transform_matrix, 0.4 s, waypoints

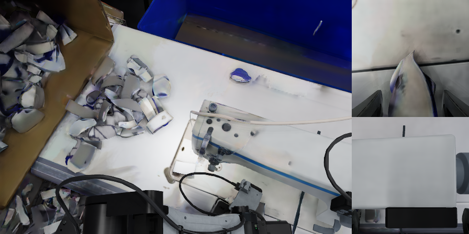R 273 -275 309, 47 0 -89, 1 -100 0, 98. L 194 -61 19, 40 10 -91, -11 -98 -15, 57. Camera 46 27 812, 40 15 -90, 36 -93 0
right matrix: 0.885 0.010 0.465 0.273 0.009 -1.000 0.004 -0.275 0.465 0.001 -0.885 0.309; gripper: 0.098
left matrix: 0.909 -0.107 0.403 0.194 -0.158 -0.983 0.097 -0.061 0.386 -0.152 -0.910 0.019; gripper: 0.057

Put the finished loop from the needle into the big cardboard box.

right matrix: 0.885 0.010 0.466 0.273 0.009 -1.000 0.004 -0.275 0.466 0.001 -0.885 0.309
left matrix: 0.895 -0.104 0.435 0.199 -0.163 -0.981 0.101 -0.060 0.416 -0.161 -0.895 0.019; gripper: 0.058
